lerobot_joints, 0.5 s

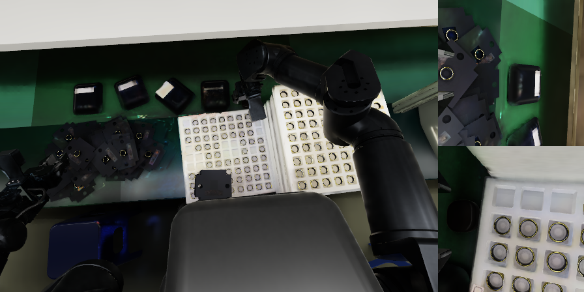R joints -73 -8 109 -40 48 -49 36, 512 -104 50, 11 -5 -99, -17 98 -7, 64. L joints 64 56 36 -107 64 19 -2, 304 556 125, 71 4 -70, 6 -100 0, 40. Camera 155 25 870, 20 -1 -98, -7 -100 0
{"right_j1.pos": -72.7, "right_j2.pos": -8.3, "right_j3.pos": 109.2, "right_j4.pos": -40.4, "right_j5.pos": 48.5, "right_j6.pos": -49.5, "right_j7.pos": 35.8, "right_grip.pos": 60, "left_j1.pos": 63.7, "left_j2.pos": 55.8, "left_j3.pos": 35.6, "left_j4.pos": -106.7, "left_j5.pos": 63.7, "left_j6.pos": 18.7, "left_j7.pos": -1.9, "left_grip.pos": 37}

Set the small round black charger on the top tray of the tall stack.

{"right_j1.pos": -69.5, "right_j2.pos": -4.3, "right_j3.pos": 112.1, "right_j4.pos": -31.9, "right_j5.pos": 52.2, "right_j6.pos": -49.6, "right_j7.pos": 28.6, "right_grip.pos": 60, "left_j1.pos": 63.7, "left_j2.pos": 55.8, "left_j3.pos": 35.6, "left_j4.pos": -106.7, "left_j5.pos": 63.7, "left_j6.pos": 18.7, "left_j7.pos": -1.9, "left_grip.pos": 38}
